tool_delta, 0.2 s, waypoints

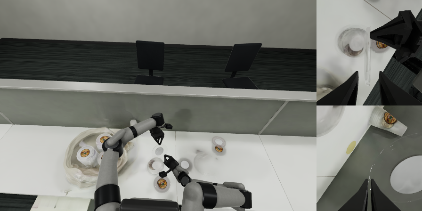R 67 1037 500, -46 36 81, -54 -84 7, 4. L 18 924 544, 18 93 -32, 41 -37 -83, 28. Camera 1197, 1 72 69, 100 -2 0

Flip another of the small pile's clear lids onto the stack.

R500500500500500500496 L495501532498499498495
